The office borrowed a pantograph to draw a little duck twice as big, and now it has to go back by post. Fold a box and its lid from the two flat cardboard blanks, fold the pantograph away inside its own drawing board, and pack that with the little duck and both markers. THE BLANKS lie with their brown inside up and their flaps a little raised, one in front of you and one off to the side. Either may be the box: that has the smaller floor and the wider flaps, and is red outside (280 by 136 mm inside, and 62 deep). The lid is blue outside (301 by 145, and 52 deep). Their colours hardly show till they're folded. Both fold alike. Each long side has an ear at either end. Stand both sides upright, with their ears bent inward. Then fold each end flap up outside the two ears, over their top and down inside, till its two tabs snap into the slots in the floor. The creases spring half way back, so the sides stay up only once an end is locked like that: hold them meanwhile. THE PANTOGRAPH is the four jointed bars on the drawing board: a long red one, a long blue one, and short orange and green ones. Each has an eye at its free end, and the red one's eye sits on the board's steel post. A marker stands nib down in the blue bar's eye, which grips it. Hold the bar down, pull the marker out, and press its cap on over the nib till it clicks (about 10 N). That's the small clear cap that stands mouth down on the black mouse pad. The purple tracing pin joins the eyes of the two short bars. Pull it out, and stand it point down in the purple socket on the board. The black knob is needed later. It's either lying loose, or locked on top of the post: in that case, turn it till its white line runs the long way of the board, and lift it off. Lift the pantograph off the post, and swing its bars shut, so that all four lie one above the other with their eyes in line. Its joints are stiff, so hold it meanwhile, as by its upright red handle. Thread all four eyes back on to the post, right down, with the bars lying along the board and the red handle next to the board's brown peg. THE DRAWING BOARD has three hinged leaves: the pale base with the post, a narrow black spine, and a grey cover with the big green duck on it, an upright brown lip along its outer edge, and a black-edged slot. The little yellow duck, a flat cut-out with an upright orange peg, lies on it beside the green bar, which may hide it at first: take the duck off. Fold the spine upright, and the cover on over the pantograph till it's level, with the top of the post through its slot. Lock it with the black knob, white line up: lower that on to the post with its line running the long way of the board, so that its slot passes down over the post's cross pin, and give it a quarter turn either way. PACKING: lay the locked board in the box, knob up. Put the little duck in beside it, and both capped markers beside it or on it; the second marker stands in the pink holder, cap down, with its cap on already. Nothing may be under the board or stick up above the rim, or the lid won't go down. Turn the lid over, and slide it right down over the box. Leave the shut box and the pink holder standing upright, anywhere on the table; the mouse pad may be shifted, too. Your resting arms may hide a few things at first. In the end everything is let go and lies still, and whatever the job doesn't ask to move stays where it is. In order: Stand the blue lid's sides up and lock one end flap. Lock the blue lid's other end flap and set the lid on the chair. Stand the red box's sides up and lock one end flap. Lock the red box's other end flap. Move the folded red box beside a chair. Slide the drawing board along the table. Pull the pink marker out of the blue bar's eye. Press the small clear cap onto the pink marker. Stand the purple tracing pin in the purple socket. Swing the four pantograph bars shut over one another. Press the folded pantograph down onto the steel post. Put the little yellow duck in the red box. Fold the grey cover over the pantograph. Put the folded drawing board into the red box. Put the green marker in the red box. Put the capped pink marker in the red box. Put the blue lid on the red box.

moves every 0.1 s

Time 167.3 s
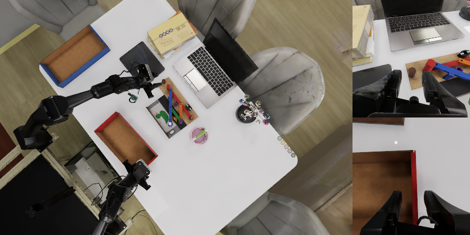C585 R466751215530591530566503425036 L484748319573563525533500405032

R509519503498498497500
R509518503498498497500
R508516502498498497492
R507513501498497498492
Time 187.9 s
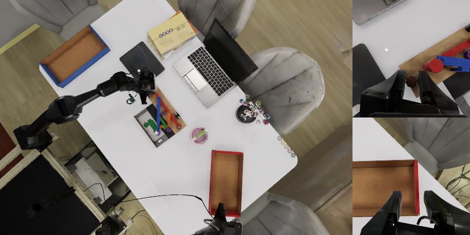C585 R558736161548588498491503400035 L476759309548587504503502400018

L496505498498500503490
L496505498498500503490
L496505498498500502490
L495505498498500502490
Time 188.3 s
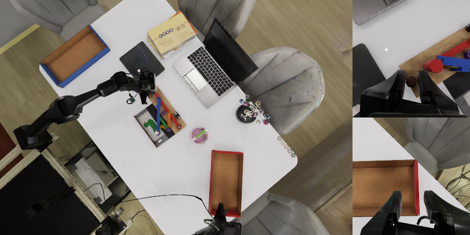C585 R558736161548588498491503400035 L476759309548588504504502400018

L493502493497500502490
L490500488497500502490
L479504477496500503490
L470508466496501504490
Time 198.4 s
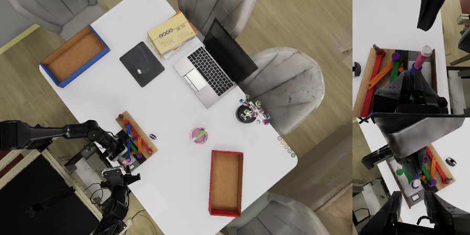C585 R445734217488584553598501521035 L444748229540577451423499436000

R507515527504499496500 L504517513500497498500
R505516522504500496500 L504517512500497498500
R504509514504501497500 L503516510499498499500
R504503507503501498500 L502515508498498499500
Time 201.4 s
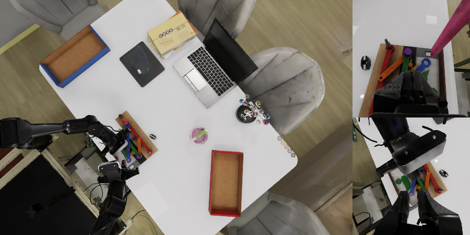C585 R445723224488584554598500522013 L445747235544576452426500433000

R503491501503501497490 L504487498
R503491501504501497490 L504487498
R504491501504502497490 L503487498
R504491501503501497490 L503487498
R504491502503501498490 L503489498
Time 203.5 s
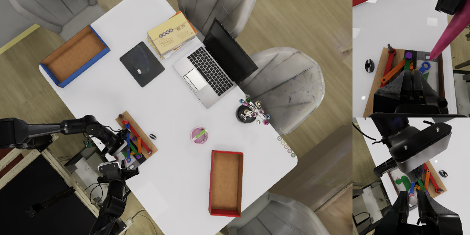C585 R445722224488583554597499522013 L446743234546574452426502433000

R503492501503501497490 L490472520499494503500
R503492501503501497490 L489459533499488506500
R503492501503501498490 L497459550500481508514
R504492501503502498490 L504466559501477509507
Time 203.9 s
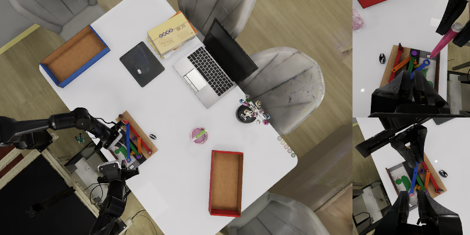C585 R445722224488583554597499522013 L444730244547577457434498425006

R505495503502509506490 L508483569502475510508
R505499506501516514490 L509495576502474509500
R506500507500521519490 L511503581502474508512
R507501508499523522490 L512507583502473507509
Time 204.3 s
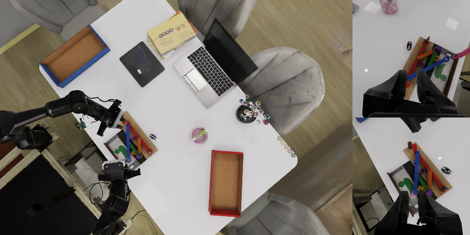C585 R446723225484582555599513508013 L446725267549582471457494410017

R507499508499523522490 L512505583503472506514
R507498508499523522490 L512502583503472504509
R507496508500523523490 L513499584505471500513
R507495507500523523490 L514497586506470497509
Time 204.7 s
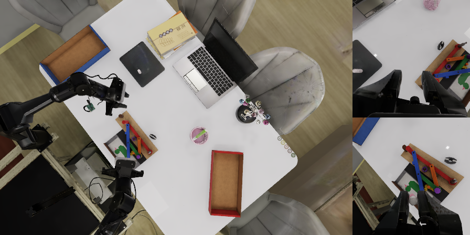C585 R447725227478579557591537483013 L450725292551585489486495401033

R507494507499522523490 L513495588507469494509
R507493506499522523490 L514492590509469492505
R507493506499521523490 L511503583507468496500
R507492506499521524490 L509514577505467500500
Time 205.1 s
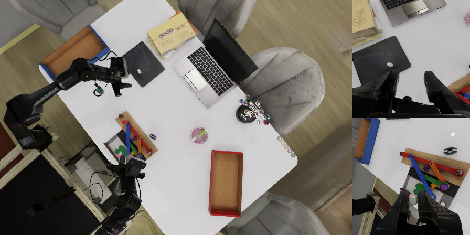C585 R450725229474575560573556462013 L453727316552585509518499402040

R505492505500515516490 L505512553504477500500
R502492503501508509490 L503506531504487500500
R500492501502503504490 L502496518505495498500
R500492500 L503489514506498496500
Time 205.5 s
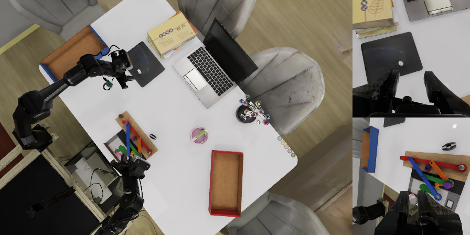C585 R451725230472573562563563455013 L453732323546587515532499405040

R500492500 L503489513506498496500
R500493500 L502490513506498496500
R500493500 L502490513506498496500
R500493500 L502490513506498496500
R499493500 L503490513506498496500
R499493500 L502490513506498496500
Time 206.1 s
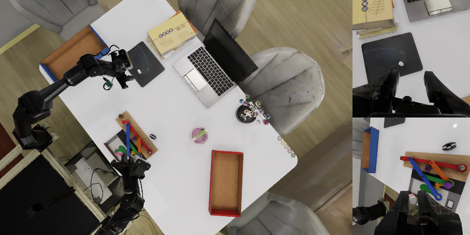C585 R451725230472573563563563454013 L454732323547587515532499405040

R499493500 L502491512505499497500
R500493499 L502491511505499497500
R500494499 L503491510505499497500
R500494500 L502492510505499497500
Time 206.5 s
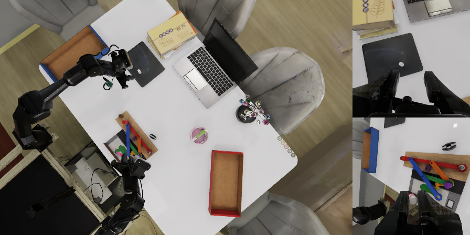C585 R451725230472573563562564454013 L454731324547587516532499405040

R499494500 L502492510505499497500
R499494500 L502492510505499497500
R499494500 L502492510505499497500
R499494500 L502492510505499497500
R499494500 L502493508504499497500
R499494500 L501494506503499498500
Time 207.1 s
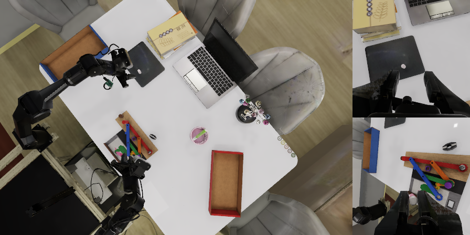C585 R451724230472572563562564454013 L454731325548586518533501406040

R500495500 L500495503
R500496499 L500495502
R500496499 L500495502
R500496499 L500495502
R500497499 L501495501
R499496499 L501495501
R500496499 L501495501
R500497499 L500495501
R500497500 L501495501
R499497500 L501496501
R499497500 L501497501
R499497500 L501497501
R500497499 L501496501
R499497500 L501496501
R500497500 L500497501
R500498500 L500497501
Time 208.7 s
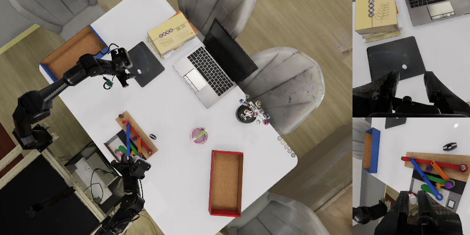C585 R451724230472572563562564455013 L454730326548585519533502406040

R500498500 L501497501
R499498499 L500498500
R500497500 L500498500
R500497500
R502500502499506507490 L500526507500491500500
R505502503497512515490 L500555513499481500500
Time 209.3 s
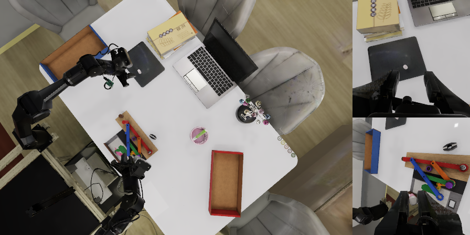C585 R451723230471571564559566453013 L454733327548585522538502408040

R508502505496517521490 L499560513497479500500
R510503506495518523490 L500552508496483501500
R511503506496518524490 L502532502497491501500
R511502505496518524490 L502516500499496501500
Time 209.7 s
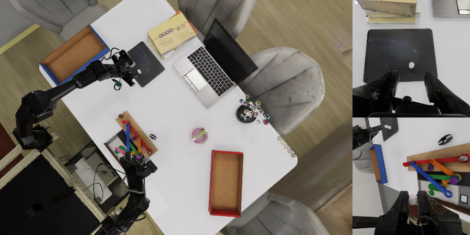C585 R454724232469567568531574441013 L453747330543586528555500416040

R511500505497518525490 L502508498
R510498505497518526490 L501507498
R511496506498518526490 L501507497
R511495505498517526490 L501507497
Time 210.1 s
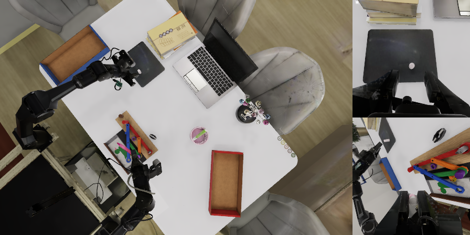C585 R459723234468560573497576436013 L453747331543586528556500417040

R513495505499517526490 L501507497
R514495505499517526490 L501507497
R517495504499517527490 L501507497
R518495504500517527490 L501507497
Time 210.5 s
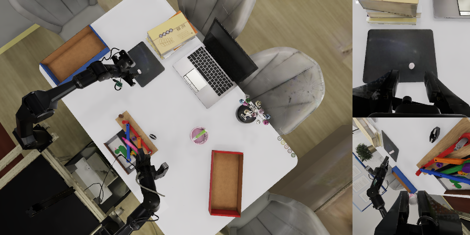C585 R465723235470553579464570439013 L453747331543586528556500417040

R519495503500516527490 L501507497
R519495503501516526490 L501506498
R511495502501510519490 L500505499
R503495501501504511490 L499503500
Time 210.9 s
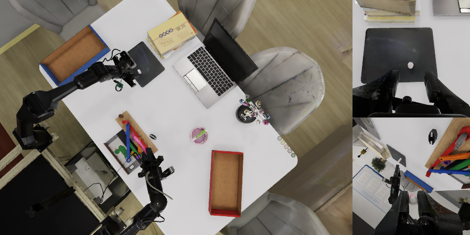C585 R472722236474547584438559448013 L454749330542586528555500416040

R497496500502500505490
R495496499502498503490
R495496499502498503490
R494497499501498502490
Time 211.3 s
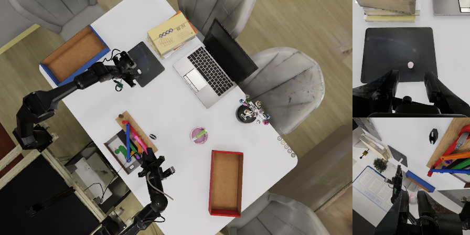C585 R473722237474546585437558449013 L453749330542586528555500416040

R493497499501497502490
R493497499501497502490
R493497499501497503490
R493497499501497502490
R493497499501497502490
R493497499501497502490
R493497499501497502490
R493497499501497502490 L505507505
R494498499501498502490 L511514509501501499500
R496498500 L514518511
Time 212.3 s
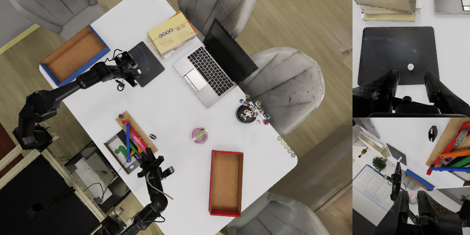C585 R472722236472546584437558448013 L455752331542586528555500416040

R498499500 L513517511
L512513511
L512510510502500498500
L509504507
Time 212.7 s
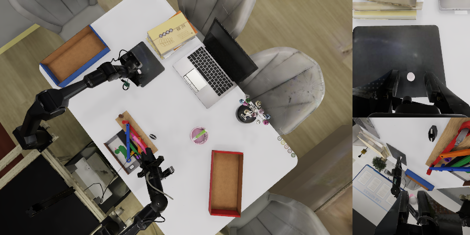C585 R472722236472546584437558448013 L458759333542586528555501416040

L505498505
L503494503501500498460
L503491503501500498460
L502491503501500498475
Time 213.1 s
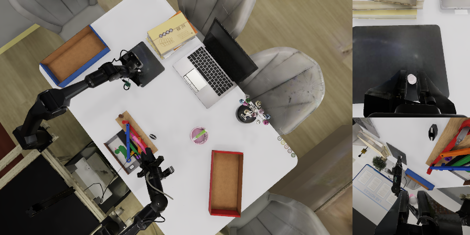C585 R471721237472545585437558448013 L459760334542586528554501416013

L502492502501500498488
L501493502501500499488
L501493502501500499488
L500481501
L499469500
L497452497494497497490
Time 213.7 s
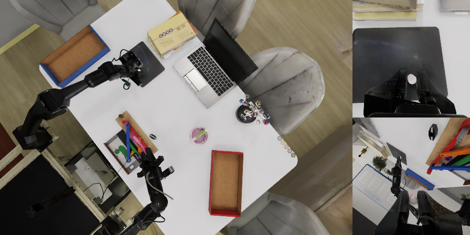C585 R471721237472545585437558448013 L459758334542586528554501416013

L496437495489494495490
L497433490484490487490
L496437487481487482490
L496443482477487481490
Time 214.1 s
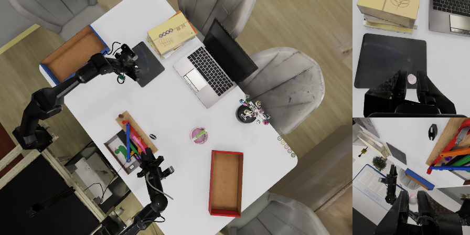C585 R471721236472545585437557448013 L459740332549585520562482423013

L496445477474487482490
L496450472472488482490
L496454469471489482490
L493468460469490486490
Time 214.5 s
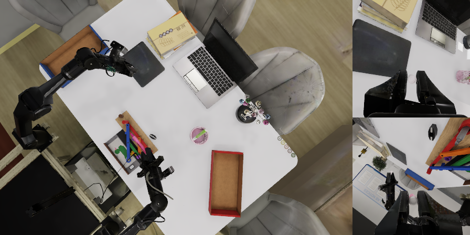C585 R471721236472545585437557448013 L457727325561579506567453442013

L491479452466491491490
L490485447464492494490
L490487444463493495490
L489487442462493496490
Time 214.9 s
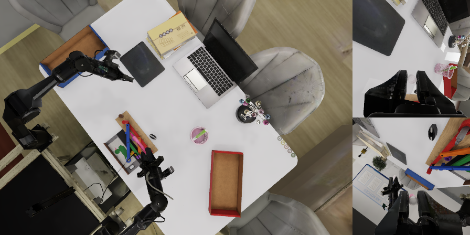C585 R471721236472545585437557448013 L453724312565575488570435469013

L489487441462493497490
L490487441461493498490
L490487440461494499490
L490486438460495499490
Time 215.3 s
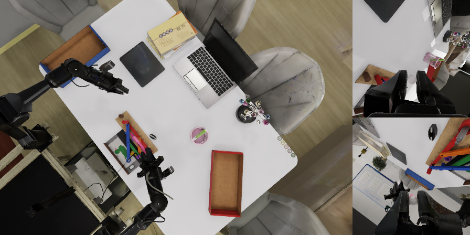C585 R471721236472545585437557448013 L449723297567568472571430502013

L490485436459496500490
L490484436459496500490
L490484436459496501490
L489485439460496502490
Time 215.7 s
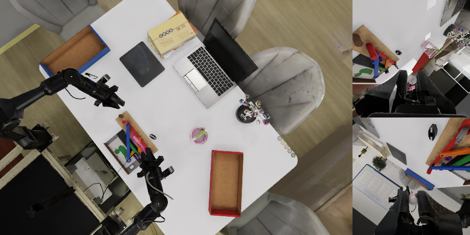C585 R471721236472545585437557448013 L445721282570558458571437532013

L489485443462496503490
L498486446466496504490
L507487448470495505490
L514488456479497503490
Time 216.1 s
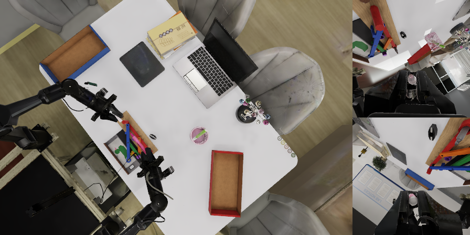C585 R471721236472545585437557448012 L445720269571551452570452552013

L517490464487499501490
L512491474490501499490
L506491481490502499490
L503490485490503499490
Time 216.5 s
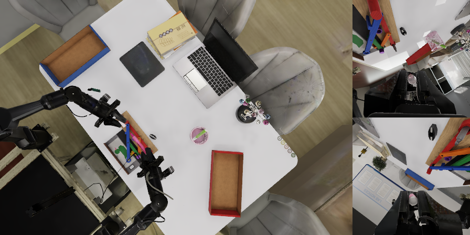C585 R471721236472545585437557448012 L448720265572552453569453555013

L502490486489503499490
L501490486490504498490
L501490486490504498490
L501490486490504498490
L501490486490504498490
L501490486490504498490
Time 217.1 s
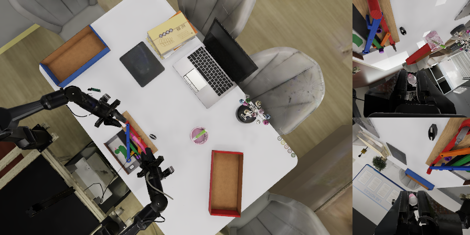C585 R471721236472545585437557448012 L448720265572552453569454555013

L501491486490504498490
L500492486491504499490
L500495489493504499490
L499497490494503500490
